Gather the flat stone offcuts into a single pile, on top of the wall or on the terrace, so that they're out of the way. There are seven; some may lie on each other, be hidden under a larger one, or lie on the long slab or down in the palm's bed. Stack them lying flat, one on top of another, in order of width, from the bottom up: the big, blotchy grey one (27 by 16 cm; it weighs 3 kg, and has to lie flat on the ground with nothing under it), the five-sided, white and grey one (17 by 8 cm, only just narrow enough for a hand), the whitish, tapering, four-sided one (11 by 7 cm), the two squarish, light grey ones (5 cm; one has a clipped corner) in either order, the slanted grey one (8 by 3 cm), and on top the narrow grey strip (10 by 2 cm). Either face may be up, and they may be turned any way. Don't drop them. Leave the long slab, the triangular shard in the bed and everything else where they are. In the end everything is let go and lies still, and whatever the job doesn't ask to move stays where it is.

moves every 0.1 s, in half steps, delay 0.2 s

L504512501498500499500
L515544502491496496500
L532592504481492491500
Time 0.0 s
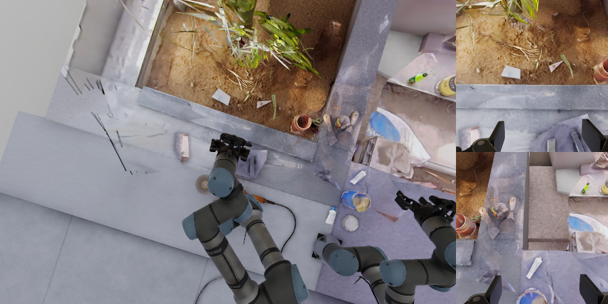C587 R677754222514587548596500473087 L502755273512587548596502472087

L556648502470488487500
L580702491460482488500
L604746472450478490500
L587702471459482494500
L598722447456480499500
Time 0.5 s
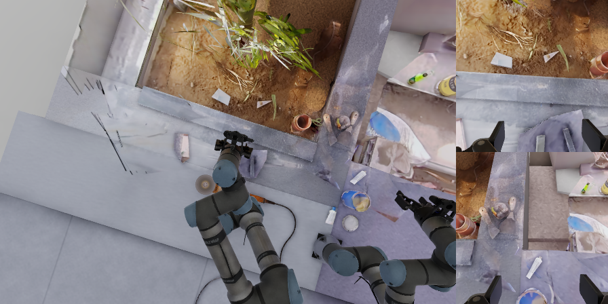C587 R677754222514587548596500473087 L508771274514591538597495477087

L603734421456480505500
L583686430466484505500
L585698405464482512500
L578696388465482516500
L570694374468482519500
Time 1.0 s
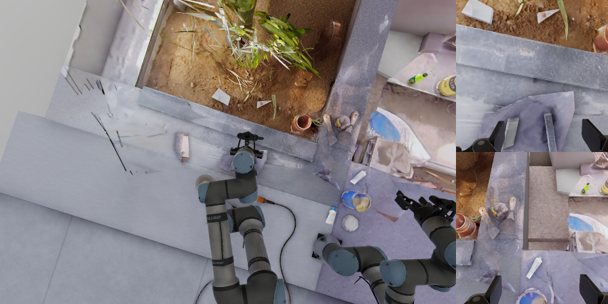C587 R677754222514587548596500473087 L524807265511598516599490490087

L558676375472484520500
L541634396480488518500
L524588427487492512500
L513550455492496508500
L506526478497498503500
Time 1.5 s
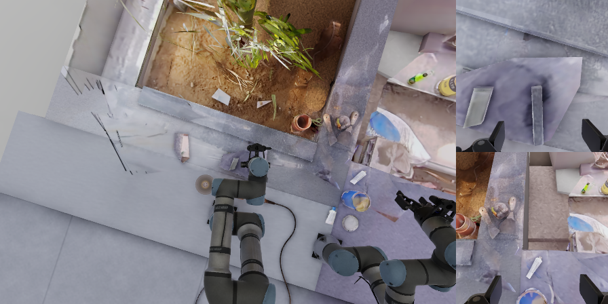C587 R677754222514587548596500473087 L533833248502600501600498499087

L503512489
L503506495
hold
hold
hold
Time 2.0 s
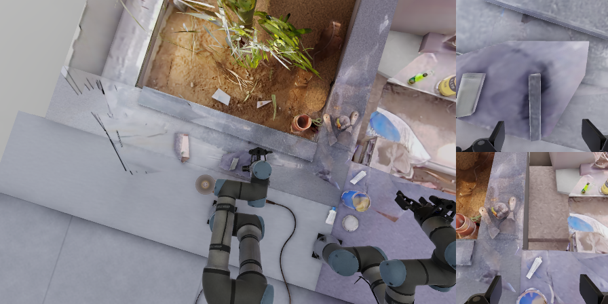C587 R677754222514587548596500473087 L534836245500600500600500500087

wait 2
L499502502500500500494
L496504501500500500494
L494512502500500500480
L492516502498500501480
L490522503498500501469
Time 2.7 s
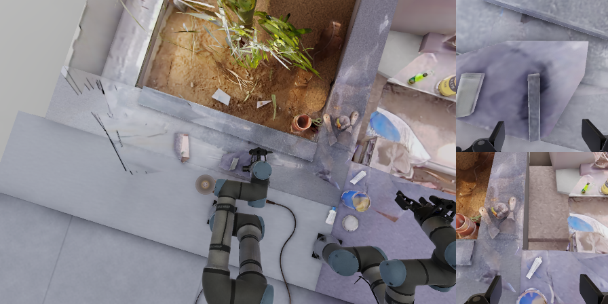C587 R677754222514587548596500473087 L534836245501600500600499500085

L488524503500500500471
L488526503501500502470
L490524503501500502475
L492530502501500502483
L492536502500500500489
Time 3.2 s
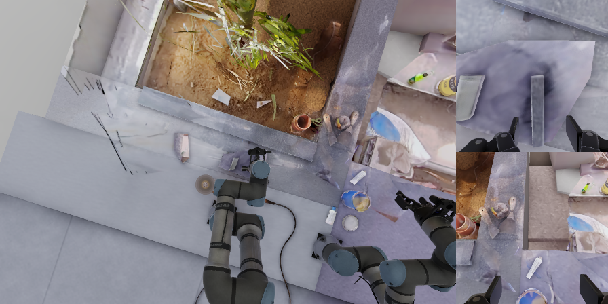C587 R677754222514587548596500473087 L533839245500600500600500500055

L494530502500500500495
L496532501
L498532501
L498530501
L498528499
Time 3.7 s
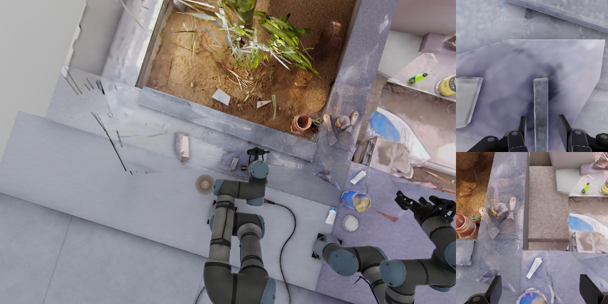C587 R677754222514587548596500473087 L532844245500600500600500500041

L498520499
L498514499
L498508501500500500460
L498504501500500500460
L498502501500500500460
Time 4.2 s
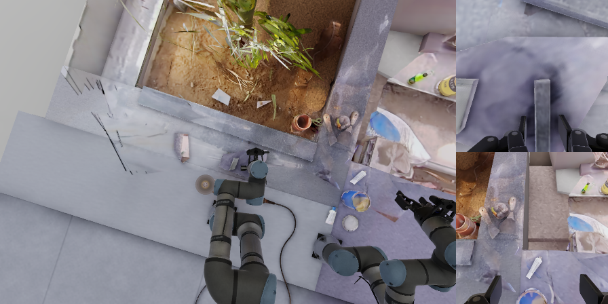C587 R677754222514587548596500473087 L532847245500600500600500500040

hold
L500500500498500501470
L500500500498500501483
L500500500498500501483
L500500500500500500483
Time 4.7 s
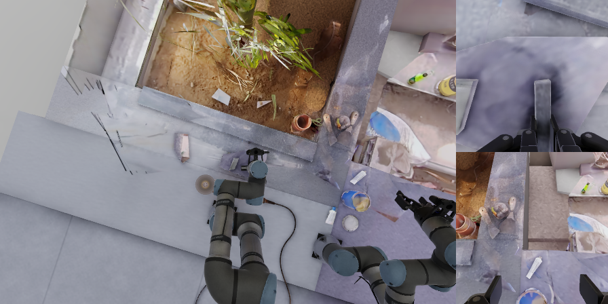C587 R677754222514587548596500473087 L532848245500600500600500500017

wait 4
L500490500
L500478500
L500468500
L501458502
L500452500
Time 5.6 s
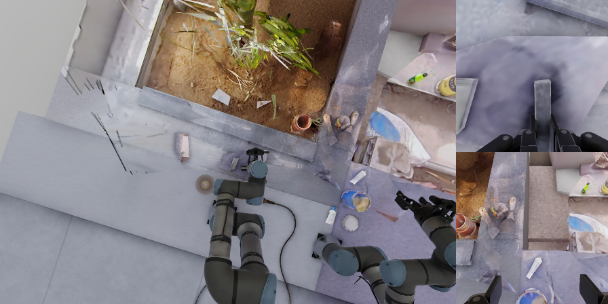C587 R677754222514587548596500473087 L532846245500600500600500500017

L500450500
L500456500
L500456500
L501456502
L501452502
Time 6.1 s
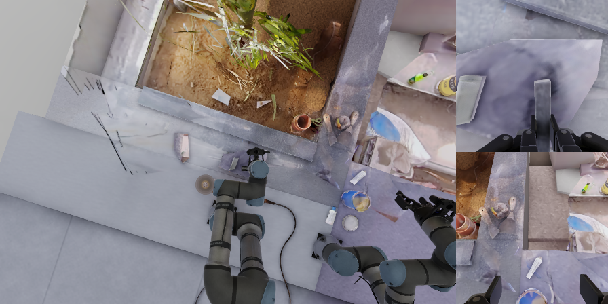C587 R677754222514587548596500473087 L531840245500600500600500500017

L501450502
L500462500
L500472500
L500484500
L500490500
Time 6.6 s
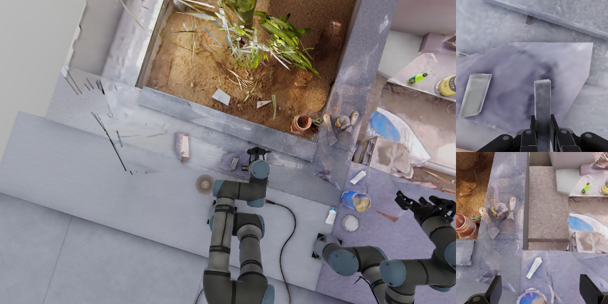C587 R677754222514587548596500473087 L532834245500600500600500500017

L500494500
hold
hold
hold
hold
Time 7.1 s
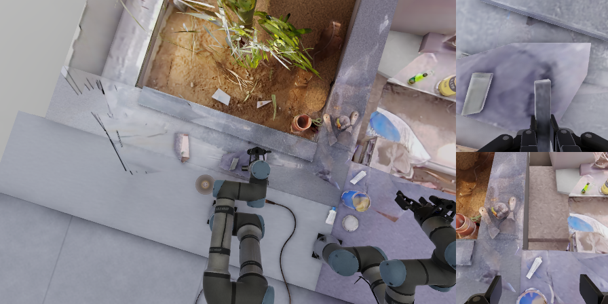C587 R677754222514587548596500473087 L531833245500600500600500500017

L494502508
L474506526
L442512553
L401520580
L357528602500502500490
L316536611
L279542610
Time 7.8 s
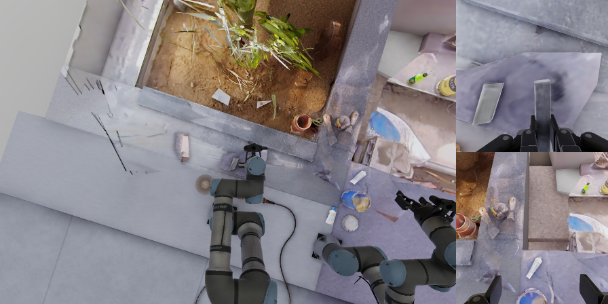C587 R677754222514587548596500473087 L524834252500600500600500500017

L321534581
L303536567500504500490
L292538549
L275542535
L276542520
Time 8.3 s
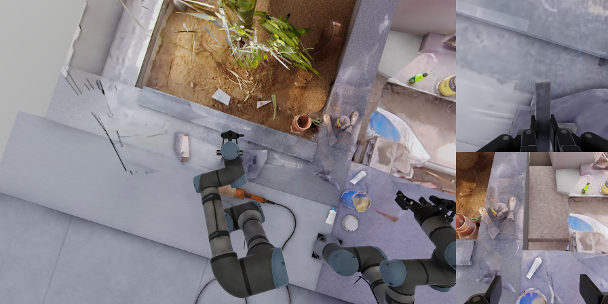C587 R677754222514587548596500473087 L495839266500600500600500498017

L299540506
L344530498
L397522494
L441514495
L470508496
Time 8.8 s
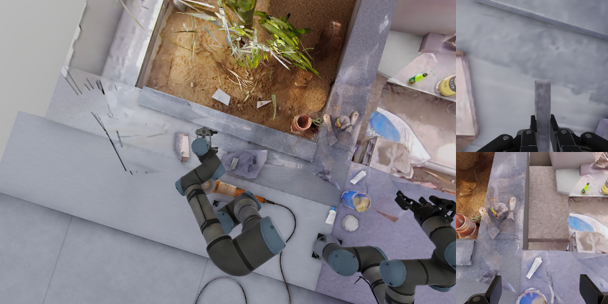C587 R677754222514587548596500473087 L467844269500600500600500497017

L485504498
L494502500
hold
hold
hold
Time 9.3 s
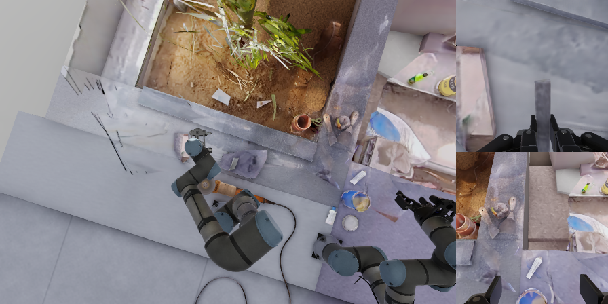C587 R677754222514587548596500473087 L461845268500600500600500497017

hold
L502512499
L502524499
L502530499
L502538499
L502542499
L502538499
L502536499
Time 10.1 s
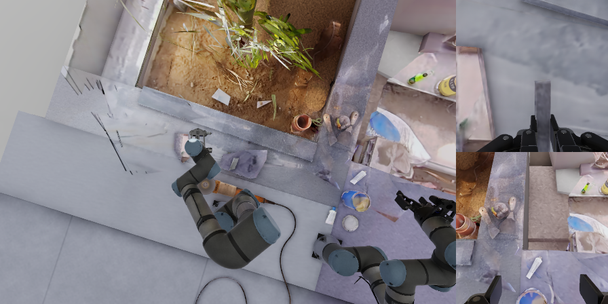C587 R677754222514587548596500473087 L461849268500600500600500497017

L501534498
L501528498
L503524497
L501520498
L501518498
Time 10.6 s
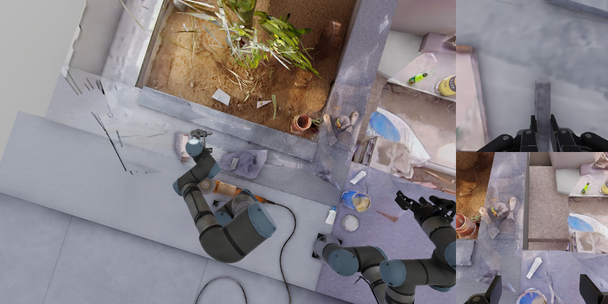C587 R677754222514587548596500473087 L461854268500600500600500497017

L502512499
L502508499
L502504499500502500522
L501502498500502500522
L501502498500502500522
